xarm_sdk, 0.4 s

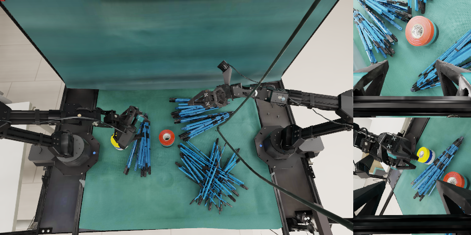R 93 -61 314, 7 91 -42, 46 -40 -79, 70. L 52 143 177, 9 -64 -76, -66 53 -53, 70. Camera -287 19 980, 43 -2 -90, -4 -100 0
right.set_servo_cartesian([93.3, -60.7, 314.5, -117.7, -26.3, 8.4])
right.set_gripper_position(843)
left.set_servo_cartesian([51.9, 143.0, 177.1, -145.1, -22.0, -143.7])
left.set_gripper_position(850)

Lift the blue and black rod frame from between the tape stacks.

right.set_servo_cartesian([111.0, -26.3, 342.2, -113.3, -9.6, 5.4])
left.set_servo_cartesian([65.1, 142.5, 162.9, -151.3, -10.1, -151.4])
